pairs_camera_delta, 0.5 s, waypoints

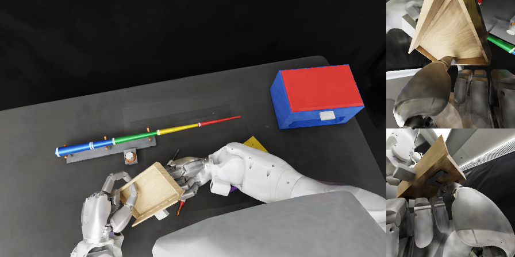R -89 130 713, -65 21 -73, 66 -33 -68, 0, tips -34 -91 189, -33 -95 188, -19 -77 100, 0 -79 94, 19 -84 81. L -153 132 721, 63 -57 52, -67 -74 0, 4, tips -37 91 189, -36 101 190, -17 76 101, 2 78 95, 22 81 85. Camera 875, 0 -39 -92

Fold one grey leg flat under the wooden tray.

R: position x=+6 y=-7 z=+27 rotation rx=+0.0 ry=-0.2 rz=+0.0 thumb thumb_x=+0 thumb_y=+0 thumb_z=+0 index index_x=+0 index_y=+0 index_z=+0 ring ring_x=+0 ring_y=+0 ring_z=+0 | L: position x=+25 y=-55 z=-44 rotation rx=-10.5 ry=+11.2 rz=+3.3 grip=-4 thumb thumb_x=+0 thumb_y=+0 thumb_z=+0 index index_x=+0 index_y=+0 index_z=+0
